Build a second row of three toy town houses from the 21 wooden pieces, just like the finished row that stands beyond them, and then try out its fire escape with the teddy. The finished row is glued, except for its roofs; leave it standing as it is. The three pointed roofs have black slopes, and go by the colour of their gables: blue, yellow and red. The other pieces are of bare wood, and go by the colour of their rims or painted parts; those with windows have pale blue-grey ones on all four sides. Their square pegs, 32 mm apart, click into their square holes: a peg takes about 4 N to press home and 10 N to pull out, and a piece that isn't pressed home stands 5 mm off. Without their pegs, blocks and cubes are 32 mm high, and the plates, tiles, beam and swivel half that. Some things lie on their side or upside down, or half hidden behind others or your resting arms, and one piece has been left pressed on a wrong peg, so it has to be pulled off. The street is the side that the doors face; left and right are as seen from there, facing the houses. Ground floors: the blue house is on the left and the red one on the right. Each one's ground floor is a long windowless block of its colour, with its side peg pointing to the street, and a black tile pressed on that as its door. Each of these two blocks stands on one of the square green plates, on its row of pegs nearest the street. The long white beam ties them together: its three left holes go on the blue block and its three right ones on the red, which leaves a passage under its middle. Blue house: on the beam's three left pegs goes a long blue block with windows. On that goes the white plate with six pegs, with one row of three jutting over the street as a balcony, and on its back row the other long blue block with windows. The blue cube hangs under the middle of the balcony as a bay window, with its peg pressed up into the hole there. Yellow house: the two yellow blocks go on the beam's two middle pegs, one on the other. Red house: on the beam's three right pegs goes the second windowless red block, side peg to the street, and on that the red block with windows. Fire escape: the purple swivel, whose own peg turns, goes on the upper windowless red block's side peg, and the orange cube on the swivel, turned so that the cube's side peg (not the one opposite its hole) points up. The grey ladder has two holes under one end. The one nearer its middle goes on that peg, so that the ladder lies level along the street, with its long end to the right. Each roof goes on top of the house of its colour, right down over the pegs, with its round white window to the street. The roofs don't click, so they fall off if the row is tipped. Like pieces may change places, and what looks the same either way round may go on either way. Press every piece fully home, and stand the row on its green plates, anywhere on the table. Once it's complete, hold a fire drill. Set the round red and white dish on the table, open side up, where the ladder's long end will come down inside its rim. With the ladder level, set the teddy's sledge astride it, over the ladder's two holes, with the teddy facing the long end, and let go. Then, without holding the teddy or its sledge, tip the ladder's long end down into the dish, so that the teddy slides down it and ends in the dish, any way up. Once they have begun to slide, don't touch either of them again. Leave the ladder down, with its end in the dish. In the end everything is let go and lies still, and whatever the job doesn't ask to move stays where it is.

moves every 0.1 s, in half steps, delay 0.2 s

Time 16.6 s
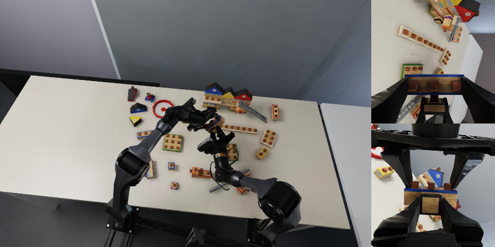C559 R539714371491513599563424516031 L535713380572566524563425518077

hold
hold
hold
hold
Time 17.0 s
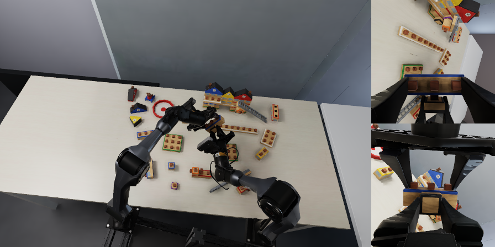C559 R538714372491513599563424516031 L535713380572566524563425518077

R502504506
R502506511
R507512517 L508496479497506500490
R514518519497504500490 L515494457493512498490
R517520517494506500490 L521490439489518499490
R525524516494508500490 L526486424486522499490
R523520511494508500490 L526486426487520498490
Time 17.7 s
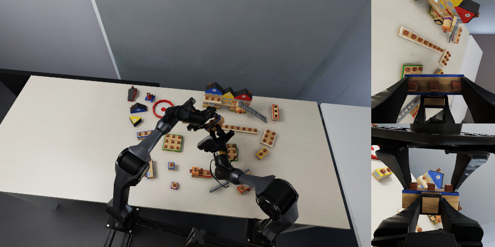C559 R538714374490512599563424516031 L535713380572566524563425518077

R522520510493508498490 L524486428487520498490
R522520510495508497490 L524486428486518499490
R522520510495508497490 L524486428486518499490
R507506502499502499490 L505496482496504498490
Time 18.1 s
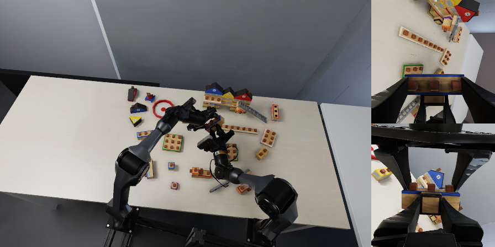C559 R538715374490512599564424516031 L535713380572566524564425517077

R493492495501496499490 L485506535506488500490
R495494494 L487504530504490499490
R497496497 L492504521503492500490
R497496497 L493504519503494500490
R497496497 L493504519503494500490
R496498496 L492504518503494500490
R496498496 L492504518503494500490
R496498496 L492504518503494500490
R497498497 L492504518503494500490
R497498497 L493502517503494500490
R497498497 L493502517503494500490
R497498497 L495502515504494499490
R497498497 L493500514
R500498497 L493500514
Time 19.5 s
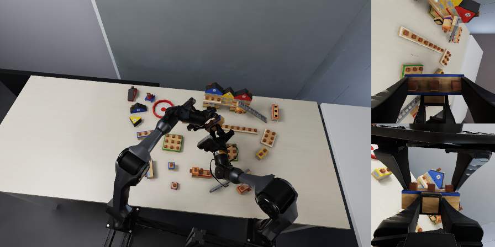C559 R539715374490513599563424516031 L535713381571566524563425518077

R499496496 L492498512
R497494497 L492498512
R497494497 L492498512
R497494497 L492498512
R499494496 L492498512
R499494496 L492496512
R497494497 L492496512
R501496499501502501490 L499494501500500500490
R506500500 L502494490499504499490
R504500499 L502494490
R504498499 L501494492
R503498500501502501526 L501494492
R504498499501502501526 L501494492
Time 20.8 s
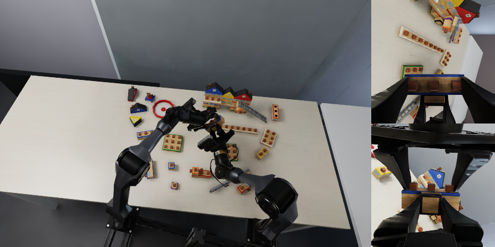C559 R539715375490513599563424516031 L535714381571566525563425518077

R505498485500502500518 L504496489
R507496472 L515500471496510501490
R511494453 L516500467493510501490
R514494440 L515500471493508501490
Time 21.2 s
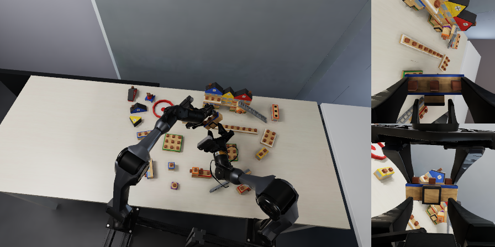C559 R538715372489513599563424517056 L533713384571565529562424518077

R523496429496496504500 L493506474502504511490
R532500424488488508500 L469510480510500520490
R533504431485486510500 L454512487513496523490
R532516434478482514500 L442516492520494528490
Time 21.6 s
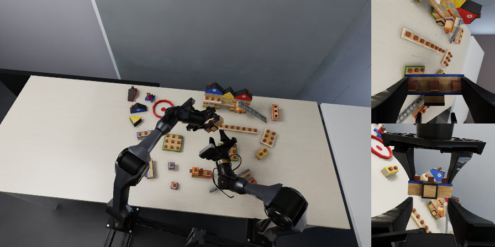C559 R540713362488514598563424519056 L534715380570567525565426517077

R537524433472480520500 L434518495524492533490
R533522450475486517500 L446514497520494525490
R536526450472488517500 L446514497520496525490
R544528447469492517500 L442516495521498527490
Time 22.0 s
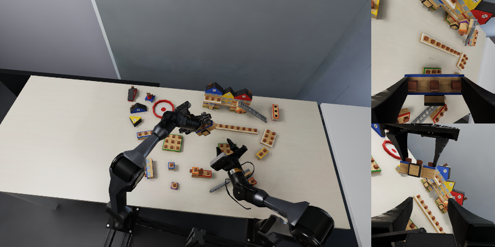C559 R546713351477522595566433532056 L524718377557576532577437512077

R543530452471494515500 L448516495520498525490
R544536450468498512540 L446516497521500527490
R550538448467502511540 L444518497520500528490
R551538449467502511528 L445518495521500527490
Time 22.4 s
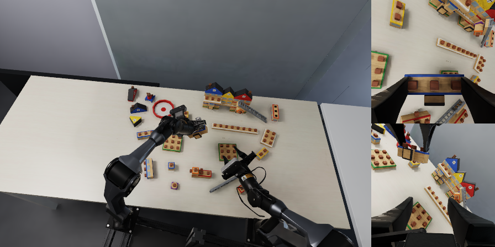C559 R553716343470532590570444544063 L516722375546580538585449506077

R554544447464506508509 L439524495521502530490
R557548447460510506500 L438528493522504531490
R547542456466510504500 L449522497518504527490
R541542459463512503500 L446528497518506529490
